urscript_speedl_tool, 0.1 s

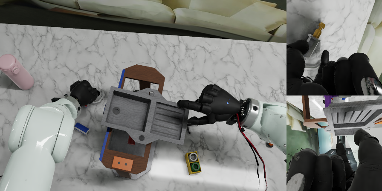R 120 815 247, -81 45 -38, 57 42 -71, 36, tips 10 -126 190, 9 -169 188, -10 -138 116, 10 -132 107, 20 -121 92. L -232 1081 398, -21 97 14, 56 0 83, 40, tips -9 130 194, -5 180 199, -10 135 108, 3 134 100, 19 124 93. Camera 1122, 0 94 34, 100 0 0

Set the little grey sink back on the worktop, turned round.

speedl(in_tool([-0.038, -0.063, 0.072, -0.62, 0.22, -0.16]), a=5) # right
rq_move(158) # right
set_thumb([0.000, 0.000, 0.000]) # right
set_index([0.000, 0.000, 0.000]) # right
set_middle([0.000, 0.000, 0.000]) # right
set_ring([0.000, 0.000, 0.000]) # right
set_little([0.000, 0.000, 0.000]) # right
speedl(in_tool([0.000, 0.000, 0.000, 0.00, 0.00, 0.00]), a=5) # left
rq_move(143) # left
set_thumb([0.000, 0.000, 0.000]) # left
set_index([0.000, 0.000, 0.000]) # left
set_middle([0.000, 0.000, 0.000]) # left
set_ring([0.000, 0.000, 0.000]) # left
set_little([0.000, 0.000, 0.000]) # left
